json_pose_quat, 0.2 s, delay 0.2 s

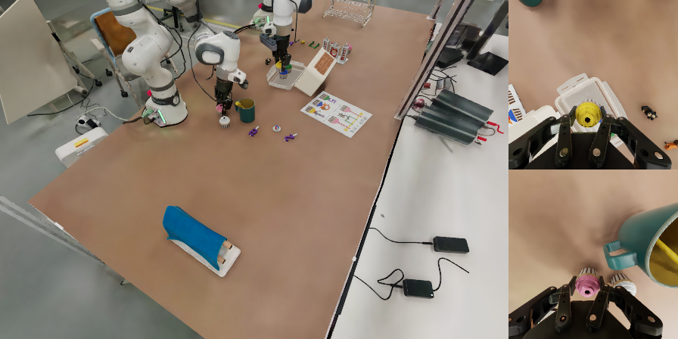R 212 -401 30, -12 -23 -97, 88 -47 0, 53. L 345 -32 96, -1 1 -100, -88 48 1, 52. Camera 861 -1148 858, -32 50 -81, 86 50 -3
{"right": {"position": [0.212, -0.401, 0.030], "rotation": [0.067, 0.849, 0.511, -0.113], "gripper": 0.053}, "left": {"position": [0.345, -0.032, 0.096], "rotation": [0.000, -0.508, 0.861, 0.008], "gripper": 0.052}}

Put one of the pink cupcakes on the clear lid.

{"left": {"position": [0.347, -0.040, 0.090], "rotation": [0.001, -0.508, 0.861, 0.001]}}
